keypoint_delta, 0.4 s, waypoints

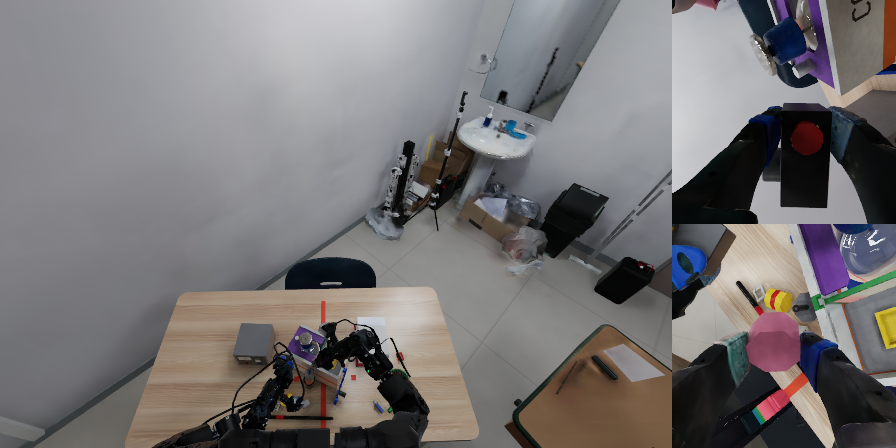R -39 1019 365, -66 75 -4, 58 55 60, 29. L -142 1030 350, 30 46 84, -49 82 -28, 28. Camera 1222, 1 71 70, 100 -2 0

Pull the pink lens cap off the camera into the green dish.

R580533494565555537540516495 L486486507544471499497513491
